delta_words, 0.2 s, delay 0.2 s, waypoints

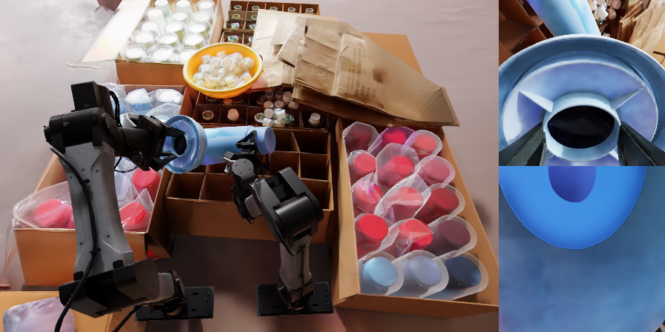R 38 679 549, 29 1 96, -41 -90 14, 91. L -168 488 392, 56 66 50, 36 -74 57, 56. Camera 1127, 1 83 56, 100 -1 0

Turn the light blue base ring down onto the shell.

R left 29 down 8 away 7 ccw 1 close 41 L near 1 tipaway 0 close 41
